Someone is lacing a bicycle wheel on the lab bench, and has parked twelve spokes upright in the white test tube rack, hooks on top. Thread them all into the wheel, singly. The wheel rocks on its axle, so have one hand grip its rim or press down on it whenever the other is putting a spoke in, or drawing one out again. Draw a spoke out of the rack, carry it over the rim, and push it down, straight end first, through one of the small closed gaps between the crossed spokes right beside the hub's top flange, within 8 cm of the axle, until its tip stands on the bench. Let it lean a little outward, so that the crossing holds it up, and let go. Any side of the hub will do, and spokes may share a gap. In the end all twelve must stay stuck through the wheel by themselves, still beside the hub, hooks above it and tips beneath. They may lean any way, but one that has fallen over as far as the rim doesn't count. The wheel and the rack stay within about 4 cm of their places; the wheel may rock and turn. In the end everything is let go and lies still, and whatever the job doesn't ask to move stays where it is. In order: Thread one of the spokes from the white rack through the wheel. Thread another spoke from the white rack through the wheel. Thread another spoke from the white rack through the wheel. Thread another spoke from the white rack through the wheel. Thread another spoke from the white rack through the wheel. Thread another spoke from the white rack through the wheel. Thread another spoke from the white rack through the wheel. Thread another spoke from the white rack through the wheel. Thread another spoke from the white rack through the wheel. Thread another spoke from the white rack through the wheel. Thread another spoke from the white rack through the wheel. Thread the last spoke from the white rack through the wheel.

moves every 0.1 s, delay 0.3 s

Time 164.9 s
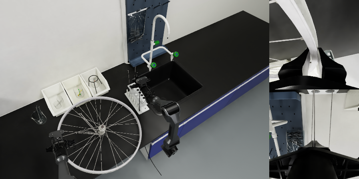C553 R500753476456499590410500456001 L378776350460579547412482456014

R500433497
R496447490501498501500
R491458483500496501500
R483468474500494501500
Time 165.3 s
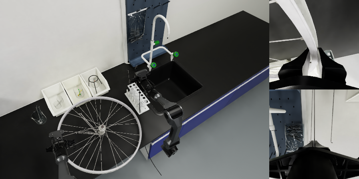C553 R500732477457500590410500457001 L378776350460579547412482456014

R478473468500492500500
R476475466501492501500
R474481465500491501500
R472486465500491502500
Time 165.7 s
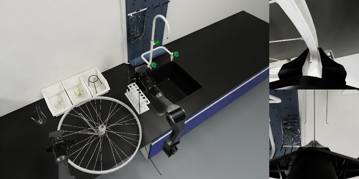C553 R496722470452501588412500452001 L378776350460579547412482456014

R471491465499490502500
R471497465498490501500
R471502466498490501500
R470504466498490501500
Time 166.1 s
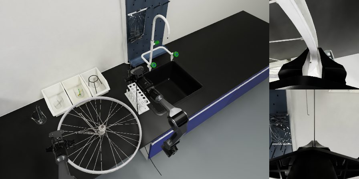C553 R487716459443501582418499443001 L378776350460579547412482456014

R470504466497490501500
R470504466497490501500
R470504467497490502500
R470505467497490502500
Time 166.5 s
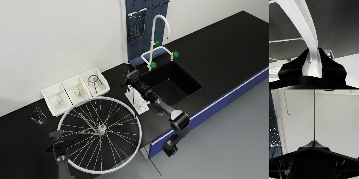C553 R477717447434503575425497434001 L378776350460579547412482456014

R470506467497490501500
R470505467497489502500
R470505466498489502500
R470505466497489502500
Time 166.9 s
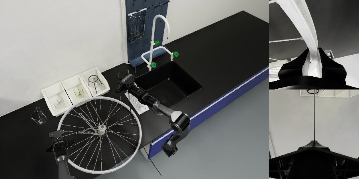C553 R468718437426504567432495426001 L378776350460579547412482456014

R469505466498490502500
R468504467498490502500
R468505468498490502500
R467506468498490502500
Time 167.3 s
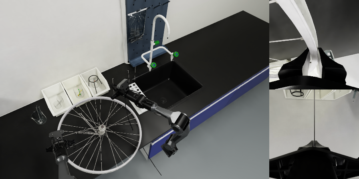C553 R458719423418505556443491418001 L378776350460579547412482456014

R467503468498490503500
R468501469498491504500
R471500472498492504500
R477500479499494503500
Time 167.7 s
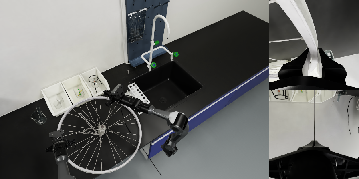C553 R450722413412506547452489413001 L378776350460579547412482456014

R481499483499495503500
R483498486500496503500
R485497488499496503500
R487497490499497503500
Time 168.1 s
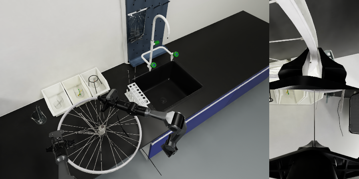C553 R442723403408506539460486409001 L378776350460579547412482456014

R489497491499497503500
R489497492500497503500
R490497493500498503500
R490496493500498503500
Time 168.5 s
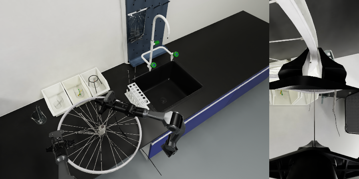C553 R438724399407506536464485408001 L378776350460579547412482456014

R491496493501498503500
R493495496501499503500
R495496498
R496495499
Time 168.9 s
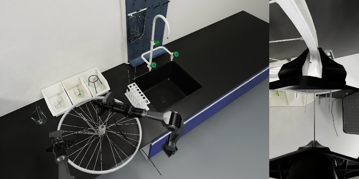C553 R436724397406506533466484407001 L378776350460579547412482456014

R496495500
R496496500
R496495500
R497496500
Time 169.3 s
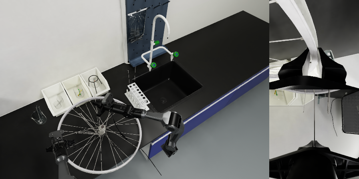C553 R435724396406506533467484407001 L378776350460579547412482456014

R499497500
hold
hold
hold
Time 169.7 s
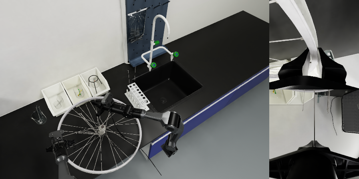C553 R434724396406504533467484407001 L378776350460579547412482456014

hold
R496508498500499499500
R493517498
R489529497500498499500
R488540496
R489546497
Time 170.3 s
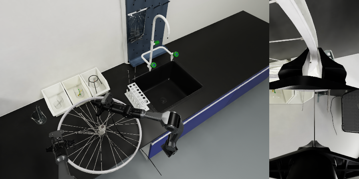C553 R434724396405503533467484407001 L378776350460579547412482456014

R490547498501498500500
R492543499500499499500
R493538498500499497500
R495527497499499497500
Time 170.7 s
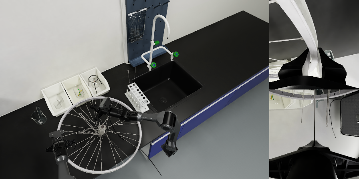C553 R429738395405504531469484406001 L378776350460579547412482456014

R496521498499499496500
R497518498498499495500
R497517498498499494500
R498514497498499495500
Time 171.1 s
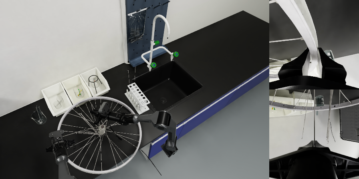C553 R427748395405507530469485406001 L378776350460579547412482456014

R498512497499499495500
R498509498499499496500
R498508498499500496500
R499508498499500496500
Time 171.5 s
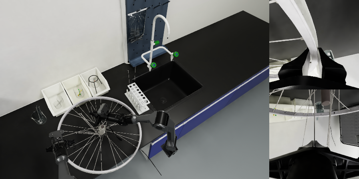C553 R425754395405512529469485406001 L378776350460579547412482456014

R499508498499500496500
R500505499499500497500
R501503499
R501503499
